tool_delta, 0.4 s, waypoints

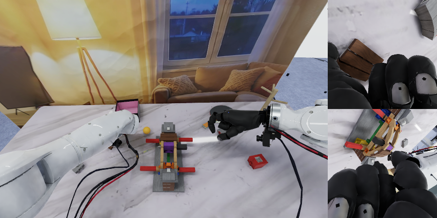R 166 384 278, -66 65 -37, 27 -26 -93, 20, tips -54 -115 189, -42 -143 198, -50 -116 104, -25 -109 113, -14 -106 107. L -290 596 376, -12 97 -21, -87 0 49, 78, tips -48 92 213, -34 185 219, -23 116 122, -2 109 119, 11 106 112. Camera 619, -1 69 72, 100 2 0

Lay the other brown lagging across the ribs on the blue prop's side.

R500500500500500500502t501500500i500501499m500500500l500500500 L500500503500500500484t507506501i509488500l500500500
